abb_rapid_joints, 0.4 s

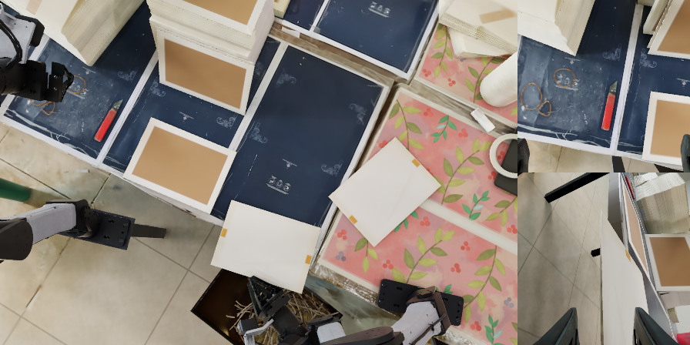R joints 119 130 37 67 62 -44, -50 -16 11, 57 80 -21, 42 -6 90, 36. L joints 14 76 98 -85 6 12, 269 462 312, 46 0 -89, -1 -100 0, 98. Camera 50 -6 1062, 16 4 -99, 22 -97 0
T_ROB_R: MoveAbsJ [118.9,130.1,36.8,67.0,61.6,-44.3], vmax, fine, tool0;
T_ROB_R: g_MoveTo 36.2;
T_ROB_L: MoveAbsJ [13.6,76.4,97.9,-84.9,6.1,12.5], vmax, fine, tool0;
T_ROB_L: g_MoveTo 97.9;

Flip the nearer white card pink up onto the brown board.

T_ROB_R: MoveAbsJ [116.3,130.2,34.4,70.6,58.9,-48.2], vmax, fine, tool0;
T_ROB_R: g_MoveTo 36.1;
T_ROB_L: g_MoveTo 98.1;
